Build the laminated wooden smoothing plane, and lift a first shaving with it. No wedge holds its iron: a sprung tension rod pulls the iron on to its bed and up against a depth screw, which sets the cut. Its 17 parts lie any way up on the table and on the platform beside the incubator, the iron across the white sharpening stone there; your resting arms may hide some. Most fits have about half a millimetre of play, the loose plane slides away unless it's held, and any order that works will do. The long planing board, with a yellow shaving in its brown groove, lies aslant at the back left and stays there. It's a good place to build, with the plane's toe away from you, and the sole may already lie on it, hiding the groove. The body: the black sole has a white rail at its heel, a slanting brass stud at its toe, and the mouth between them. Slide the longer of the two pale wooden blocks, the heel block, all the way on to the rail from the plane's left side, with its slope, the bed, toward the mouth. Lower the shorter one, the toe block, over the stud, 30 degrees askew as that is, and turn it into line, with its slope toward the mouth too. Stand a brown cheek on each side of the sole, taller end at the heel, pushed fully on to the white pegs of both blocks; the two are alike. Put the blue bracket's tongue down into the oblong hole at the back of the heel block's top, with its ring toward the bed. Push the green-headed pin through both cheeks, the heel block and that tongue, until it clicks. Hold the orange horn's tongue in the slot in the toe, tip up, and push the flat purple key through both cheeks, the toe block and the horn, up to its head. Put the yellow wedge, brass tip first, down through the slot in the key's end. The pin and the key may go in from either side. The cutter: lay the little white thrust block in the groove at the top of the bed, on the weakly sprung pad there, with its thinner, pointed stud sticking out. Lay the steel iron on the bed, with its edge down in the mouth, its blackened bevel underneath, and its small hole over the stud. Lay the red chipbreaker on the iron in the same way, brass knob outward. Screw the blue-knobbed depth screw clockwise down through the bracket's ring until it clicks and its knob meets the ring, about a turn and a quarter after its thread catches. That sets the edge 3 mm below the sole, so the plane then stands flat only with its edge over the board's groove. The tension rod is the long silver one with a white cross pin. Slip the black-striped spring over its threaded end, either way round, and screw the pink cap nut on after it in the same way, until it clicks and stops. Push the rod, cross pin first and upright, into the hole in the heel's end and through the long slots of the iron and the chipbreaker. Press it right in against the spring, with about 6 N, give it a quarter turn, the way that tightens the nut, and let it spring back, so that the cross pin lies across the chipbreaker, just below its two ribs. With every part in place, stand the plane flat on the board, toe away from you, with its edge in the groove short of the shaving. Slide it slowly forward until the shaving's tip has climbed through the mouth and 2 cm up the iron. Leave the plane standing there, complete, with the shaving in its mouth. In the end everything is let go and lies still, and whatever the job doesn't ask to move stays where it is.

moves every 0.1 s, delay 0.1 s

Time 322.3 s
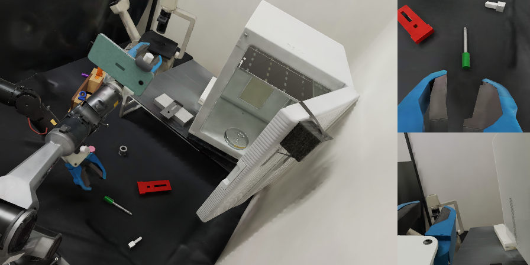C541 R504602430539480590591522465035 L490701373571568479463509407041

L500508492495497502500
L500508494497498502500
L500506497
L500506499
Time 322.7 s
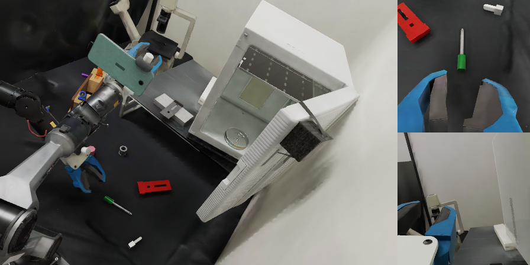C541 R504602430539480590591522465035 L490702371570568478465505406041

L501505500
L501505500
L500504500
L500502500
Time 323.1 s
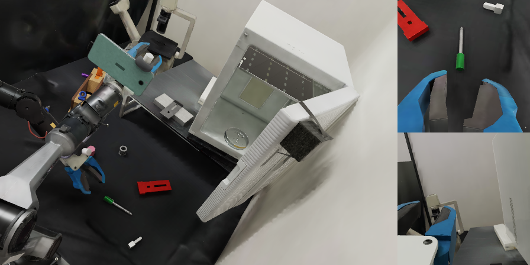C541 R504602430539480590591522465035 L490703370570568478466504406041

hold
hold
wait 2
L507507499
L514513499
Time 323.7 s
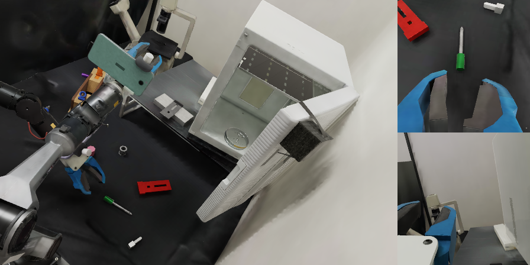C541 R504602430539480590591522465035 L491703371570568478466505406041

L522518498499499500500
L527517496
L526510495
L523505494
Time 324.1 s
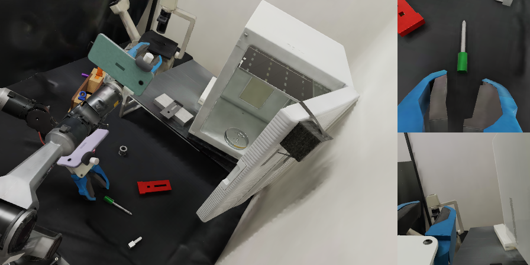C541 R504602430539480590591522465035 L497712370568570479467504406041

L519501494
L517499495
L511499496
L506498497
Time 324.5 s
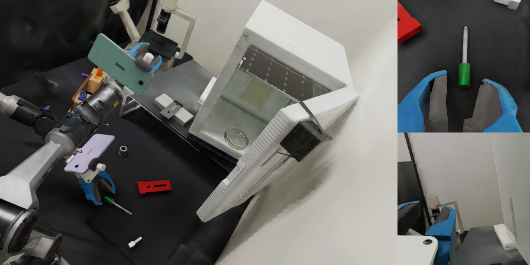C541 R504602430539480590591522465035 L502714369569569479467505406041

L503498497499500500460
L502498497499500500460
L501499497499500500474
L500498498499500500488
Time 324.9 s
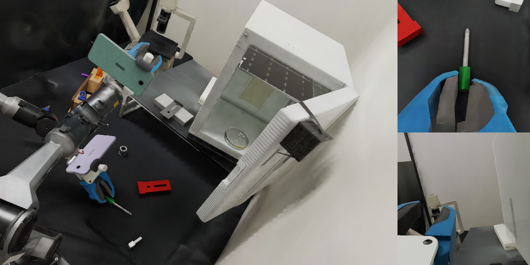C541 R504602430539480590591522465035 L502714369570569479467505406013

L500498498499500500488
L500498498499500500488
L500488498
L500478498
L500470499499501499490
L499465501500502497490
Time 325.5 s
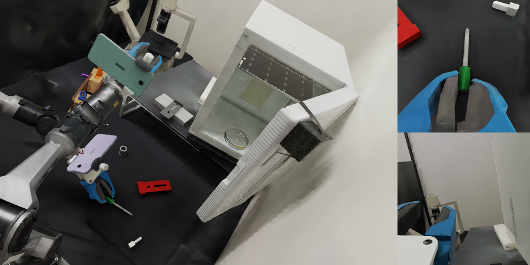C541 R504602430539480590591522465035 L502710368569569478467502406013

L499473502500502497490
L499483505
L500491506
L500494505
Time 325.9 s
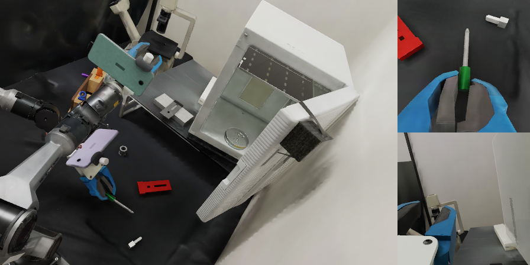C541 R504602430539480590591522465035 L502705367569568476465502406013

L500494505
L500493505
L500493504
L500495502
L500497501
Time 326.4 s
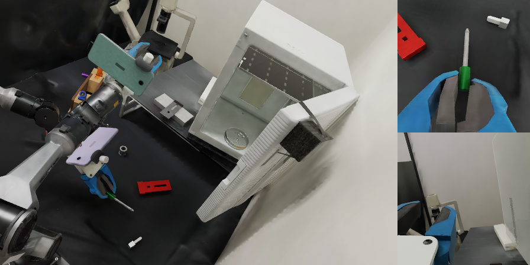C541 R504602430539480590591522465035 L502703368570567476466503406013

hold
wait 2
L496498507
L492495513501499500490
R501504504499500499500 L485492523
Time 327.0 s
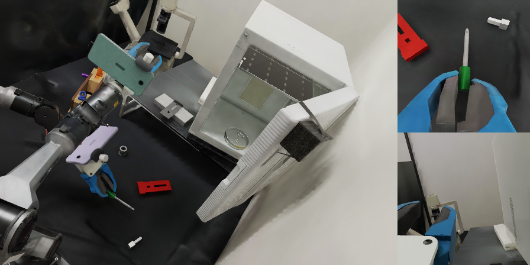C541 R504602430539480590591522465035 L502702370571567477466504406013

R501507508499500498500 L478491529502498501490
R501509510498500497500 L477494528502499502490
R502518519496499496490 L475494528501499502490
R501527526494498495490 L472494528502499502490
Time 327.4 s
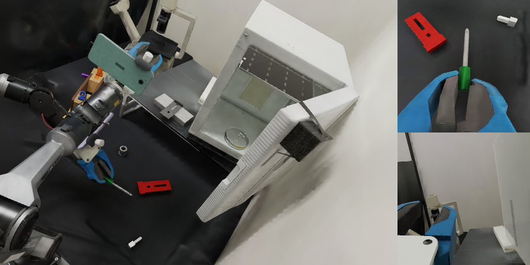C541 R504603432539479590592519465031 L496697379572567480468506406013

R501531530493498494495 L470495528502499502490
R499534531493497493491 L468494527
R498535531493497493491 L467494527501499502490
R497534530493496494495 L466494525
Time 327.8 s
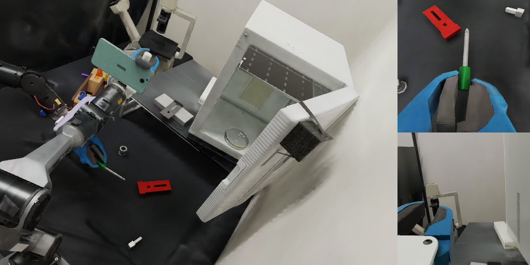C541 R503613441535483592594509467019 L486692390572568482469508405013

R494537529493495494491 L465495523501499502490
R493538528493494495491 L463496521
R492537527493494495500 L463497520501499502490
R491539525493493495500 L462497518501499502490
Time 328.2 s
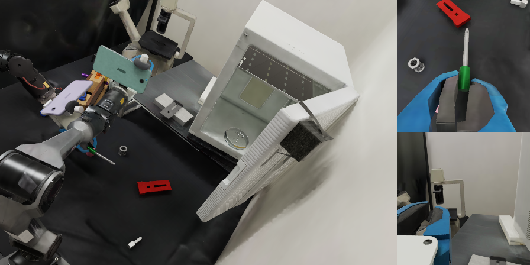C541 R501625450528489595596501472009 L475688399572568485471510405013

R489539523493493496500 L460497516501499501490
R489539522493493496500 L460498515502500501490
R487540520493492497492 L461501516502500501490
R487542518493492497492 L462503518502500501490
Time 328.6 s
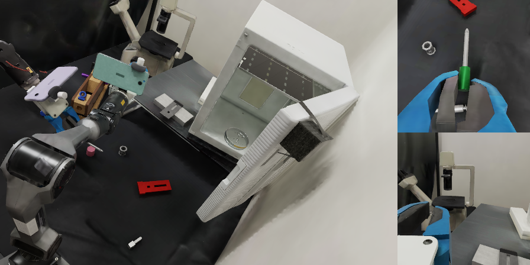C541 R497637457520495598598495480000 L462685406572568488472513405013

R487541517493492498500 L463504518502499501490
R486542515493492498500 L465506521503499500490
R485543513492492499500 L467507523503498499490
R485542511492492499500 L468508525504498499490
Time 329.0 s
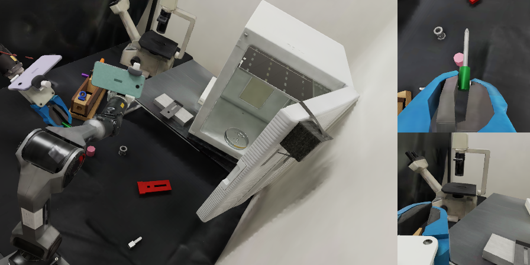C541 R492650462511503599599491489000 L450685414573568493475518405013

R490530508495494500500 L479507516
R490530506495494500500 L478507515502499499490
R489533505494493501500 L474508517503499499490
R486540506493492501500 L468509521504498498490
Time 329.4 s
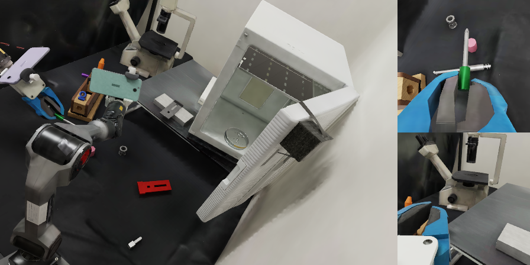C541 R488660464504508600600491497000 L442686422575566499478523405013

R489533504494494501500 L477507515503499499490
R488534502494494501500 L477507513504498498490
R487535501493494501500 L474506514505498497490
R484541501492492501500 L468507518506497497490
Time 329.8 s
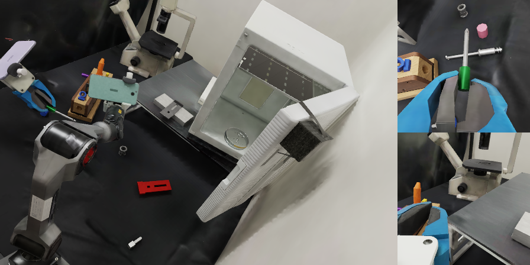C541 R483670465496514599599491505000 L432686429577564506483530406013

R489534500494494501500 L477506512504499498490
R488535498493494502500 L478506511505498498490
R486537497493493502500 L475505512507497497490
R483543496491492503500 L470505516509496497490
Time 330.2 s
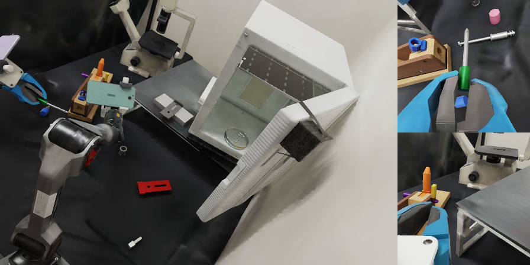C541 R478680464488521597599493514000 L423687436578561516489538408013

R482546494491492503500 L476504521508497497490
R481546492491492503500 L484503525508498497490
R483541492492493502500 L490503525506498497490
R484537492493495502500 L498507528504499497490
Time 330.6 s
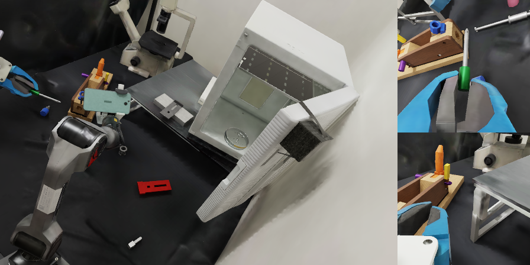C541 R472692463479529593597497523000 L415687445578556526494549413013

R486532493494496502500 L504510529502499498490
R487528494495497502500 L506510529
R488525494496497502500 L505507526500498499490
R488521494497498501500 L506507520
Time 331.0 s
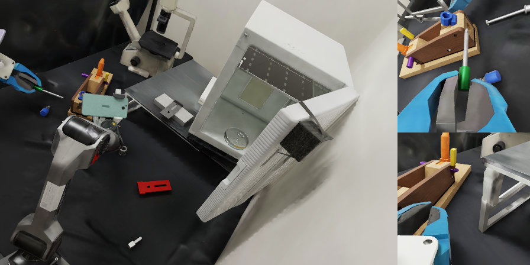C541 R470699462476531592597500526000 L415689454578555529495551414013

R490517495497499500500 L508509514
R492515496 L508510511500500499490
R495513496 L507509509
R496514496 L506509508
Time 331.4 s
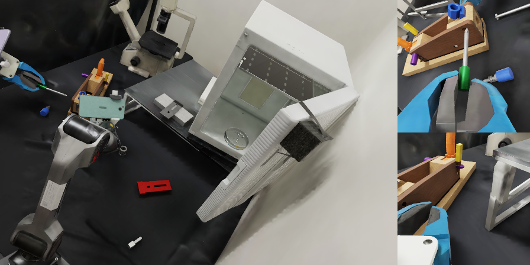C541 R467700462475532591596499527000 L416691458579554530496553415013

R497514495497500501500 L505509504
R497513496497500501500 L505511501
R497512496 L506513499
R497512495 L506513498
